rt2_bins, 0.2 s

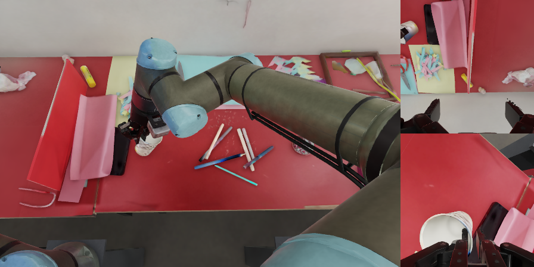R 349 147 94, -18 31 -93, -45 81 36, 14. L 372 380 406, 45 1 -89, 1 100 1, 87. Camera 70 -22 754, 41 -1 -91, -2 -100 1

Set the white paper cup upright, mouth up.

0 124 135 125 110 118 128 216 128 128 128 128 128 128 1
